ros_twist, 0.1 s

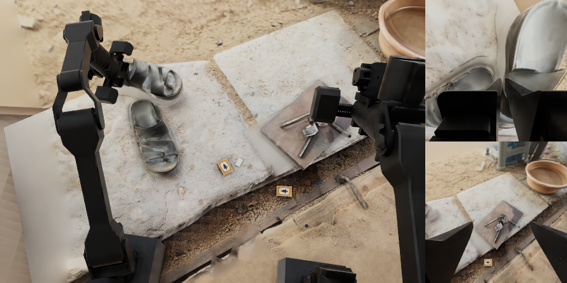R 353 -222 363, 73 1 -68, 1 -100 0, 86. L 504 344 97, 16 -22 -96, 98 -9 19, 4. Camera -27 6 905, 42 6 -91, 14 -99 0

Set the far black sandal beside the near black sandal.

right_twist: {linear: {x: 0.000, y: 0.000, z: 0.000}, angular: {x: 0.00, y: 0.00, z: 0.00}}
right_gripper: {position: 0.086}
left_twist: {linear: {x: -0.006, y: -0.003, z: 0.027}, angular: {x: 0.00, y: 0.00, z: 0.00}}
left_gripper: {position: 0.000}
